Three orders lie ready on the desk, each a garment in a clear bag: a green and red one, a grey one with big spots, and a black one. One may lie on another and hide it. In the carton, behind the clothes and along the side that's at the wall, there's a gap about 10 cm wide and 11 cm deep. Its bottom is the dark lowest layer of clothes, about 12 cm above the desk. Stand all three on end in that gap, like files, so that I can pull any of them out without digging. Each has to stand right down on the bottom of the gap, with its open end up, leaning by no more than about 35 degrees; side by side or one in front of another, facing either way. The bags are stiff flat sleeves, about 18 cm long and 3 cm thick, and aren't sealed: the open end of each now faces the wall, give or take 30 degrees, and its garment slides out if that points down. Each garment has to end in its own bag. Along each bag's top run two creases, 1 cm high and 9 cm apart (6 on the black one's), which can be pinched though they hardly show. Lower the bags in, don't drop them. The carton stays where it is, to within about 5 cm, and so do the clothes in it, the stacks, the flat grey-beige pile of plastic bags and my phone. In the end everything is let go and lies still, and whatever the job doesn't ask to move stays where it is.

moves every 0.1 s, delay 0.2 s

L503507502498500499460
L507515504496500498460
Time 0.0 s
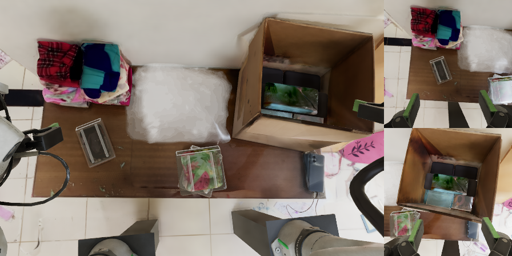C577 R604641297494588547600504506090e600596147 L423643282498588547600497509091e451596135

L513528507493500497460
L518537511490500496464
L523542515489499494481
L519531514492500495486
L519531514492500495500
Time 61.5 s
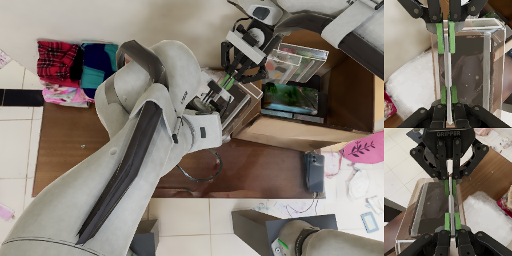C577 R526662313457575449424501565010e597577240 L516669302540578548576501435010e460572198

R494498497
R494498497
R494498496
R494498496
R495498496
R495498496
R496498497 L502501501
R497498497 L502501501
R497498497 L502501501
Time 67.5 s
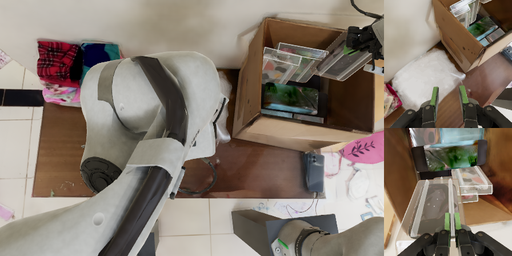C577 R611665341495599516402492520010e615573214 L511654296541578548576500435036e451570190

R512505520503497489490e494501515
R512505520503497488490e496501515
R511505520503497489490
R509502519503498490490
R509499518504499490490
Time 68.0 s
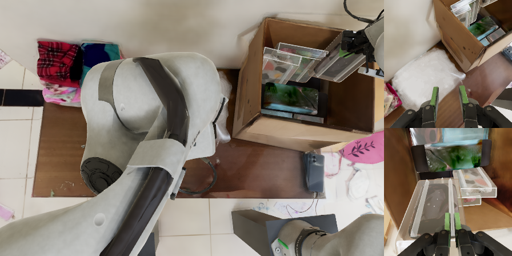C577 R612671343495599515402493518010e617573217 L510654296540578548577500436036e451570190

R510496518504499490490e501502509
R510494518504499490490e500501508
R508492518504499491490
R506488518504500492490
R507487518505500492490
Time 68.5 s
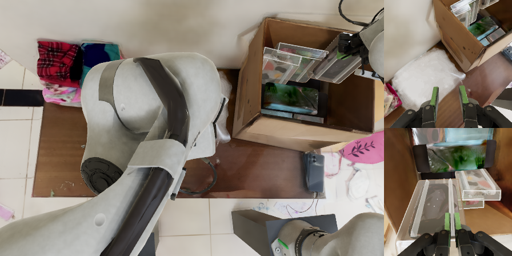C577 R613675343497599514402495517010e618574219 L510654296540578548577500436036e451570190

R508486518505500492490
R507487515504500493490
R506490510502499495490
R505494506501499497490
R504498502
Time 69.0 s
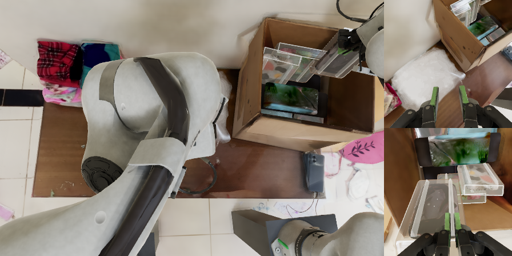C577 R613672346502598517401499517010e618574220 L510655296540578548577500436036e451570190

R503500499
R501501498
R500501498
R500501498
R500501498
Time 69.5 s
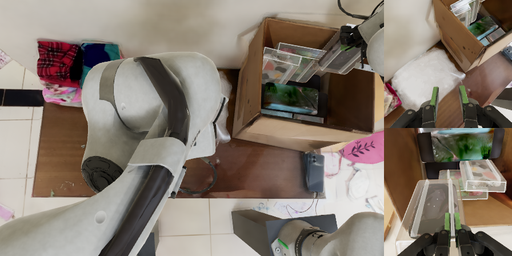C577 R614671348503598518401500516010e618574220 L511654296540578548577500436036e451570190

R500501498
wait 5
R500507501
R500514502501500499490
R501529504503501499490e503503509
R503542506504501499490e504504515
R503546507505502498490
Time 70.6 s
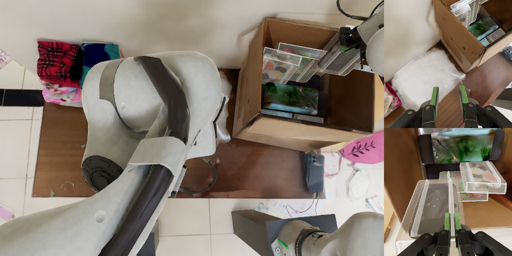C577 R614673347503598518401500516010e618574221 L511654297540578548577500436036e451570190

R501548506505502499490
R501547507504502499490e518511521
R502543507504502499490e524514520
R499544507503502501490
R494547507503501505490
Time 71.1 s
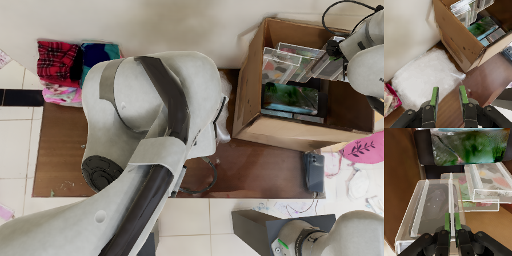C577 R616689348508598520402504517010e620577227 L511654297540578548577500436036e451570190

R494545507503500506490
R493547506502500506490e535525524
R494548506502500505490e534526525
R494543507503501505490
R493541508503501505490
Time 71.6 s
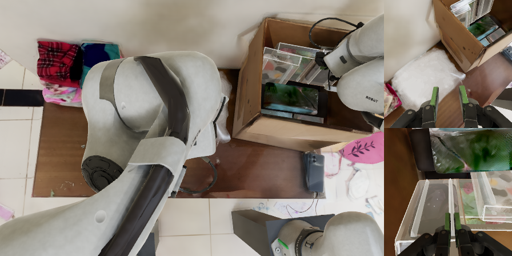C577 R617705348510597521402506517010e627582235 L511654297540578548577500436036e451570190

R495538509503501505490
R496530510503501504490
R498522512503501503490
R499513513503501503490
R499508513503502503490
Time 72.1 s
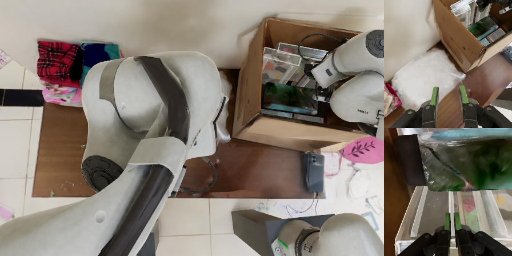C577 R616721347508598520401504517010e634589242 L511654297540578548577500436036e451570190

R498506511503502503526
R498506509503502503526
R498505508503501504526
R498502509503501504516e511508502
R498495508503501504500
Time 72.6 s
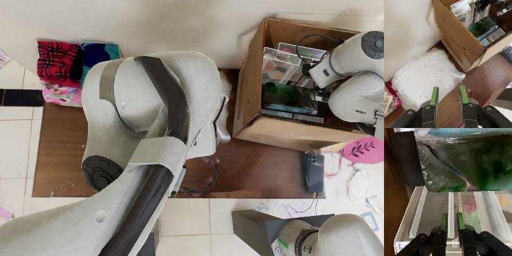C577 R616723348508598520402505517025e634590244 L511654297540578548577500436036e451570190

R499490507503501503500
R499476503503501503500
R499464498503501503500
R501449493502502503500
R502438488
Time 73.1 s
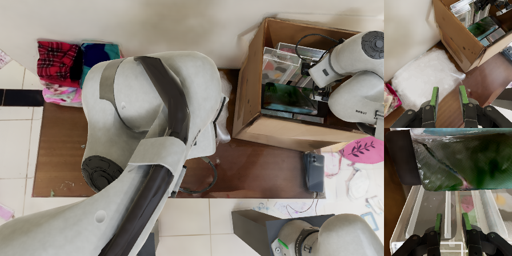C577 R614721349507597522401503517036e635590243 L511654297540578548577500436036e451570190

R505429486
R506427482499500497500e474467449
R507429480499500496500e481474450
R506433481499500497500
R504439483
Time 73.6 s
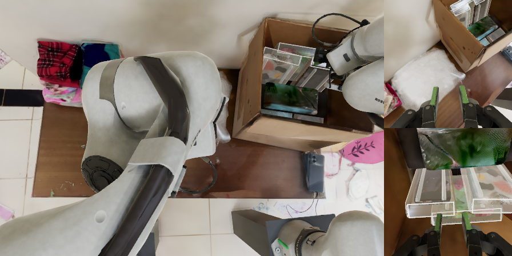C577 R613697349504597524402499518036e633583230 L511654296540578548577500436036e451570190

R502443486
R499455490e513503476
R496465493498499504500e519507483
R494480494499499506500
R494490494499499506500
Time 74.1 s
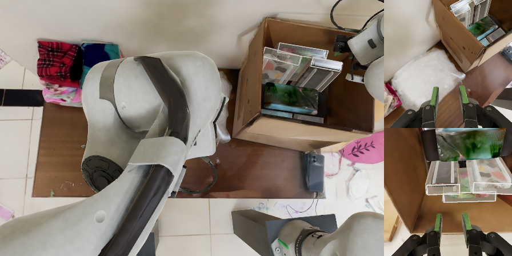C577 R616674345511597524402506519036e630578217 L511654296540578548577500436036e451570190

R495496494500499506500
R495498494499498504500
R495499495500498504500
R495499495500498503500
R495499495500498503500
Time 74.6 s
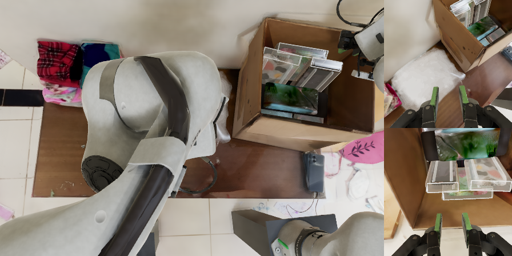C577 R616671345509597523402504519036e633580215 L511654296540578548577500436036e451570190

R496500495500499503500
R497501496
R498503497
R498503498
R498502499
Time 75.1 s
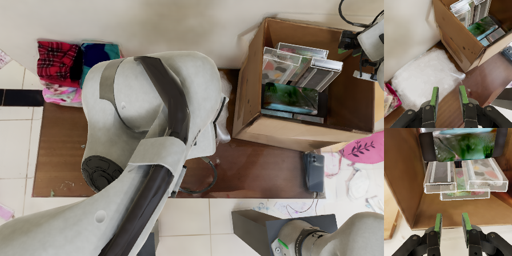C577 R615670344506597523402502518036e635580214 L511654296540578548577500436036e451570190

hold
hold
hold
hold
hold
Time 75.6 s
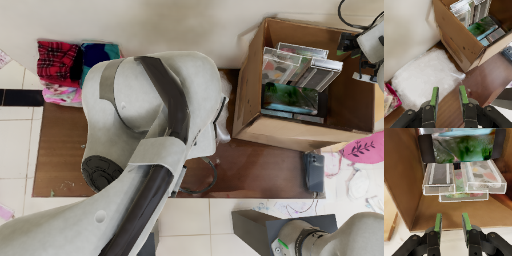C577 R614671343505597523402501518036e636581214 L511654296540578548577500436036e451570190

hold
hold
hold
R501500502
hold
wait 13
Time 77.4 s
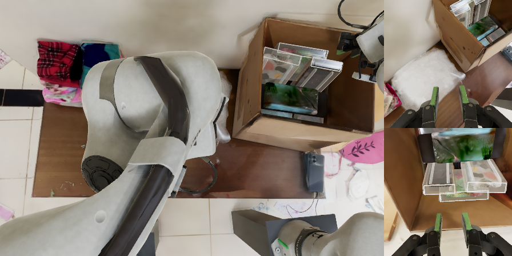C577 R614671344505597523402501518036e635580214 L511654296540578548576500436036e451570190

done
